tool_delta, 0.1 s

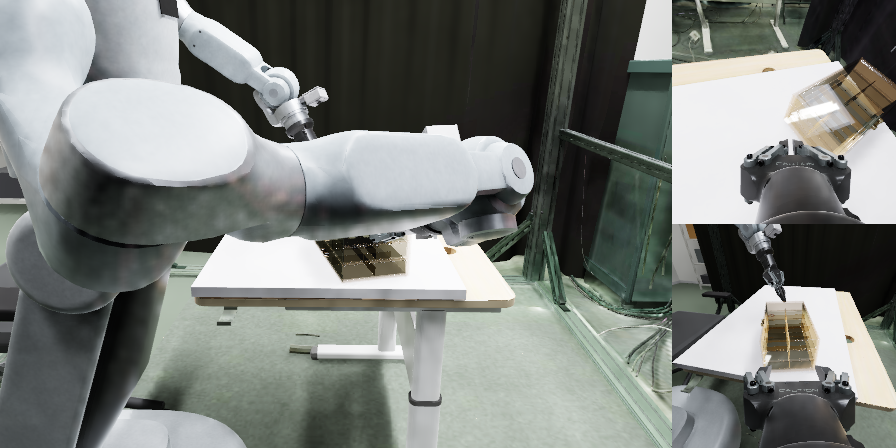R 99 269 759, -17 52 84, 98 0 20, 72. L 2 296 1118, 47 81 -35, -38 -17 -91, 9. Camera 403, 0 31 95, 100 -1 0

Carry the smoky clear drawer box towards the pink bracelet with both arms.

R492500532507502497499 L500507507500500500496
